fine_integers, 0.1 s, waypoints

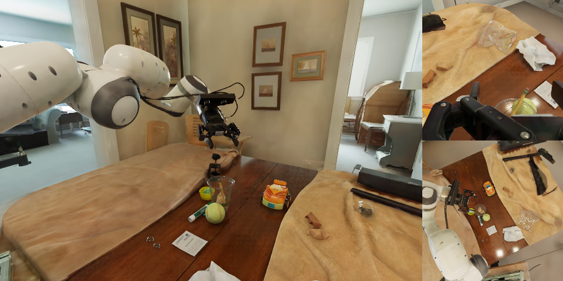R 656 16 234, -33 -81 -48, -93 38 1, 88. Camera 186 -444 440, 64 72 -27, 75 -66 0
65632,1609,23366,12074,-17810,7030,8821

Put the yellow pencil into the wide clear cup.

done
